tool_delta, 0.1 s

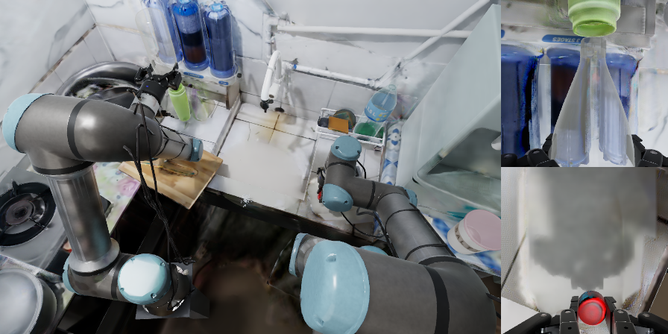R 261 935 431, 0 100 0, 9 0 -100, 31. L -286 675 804, 17 -1 99, -99 0 17, 78. Camera 986, 1 86 51, 100 -1 0

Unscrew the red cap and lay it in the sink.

R500500505500500500469 L504500521500500500460
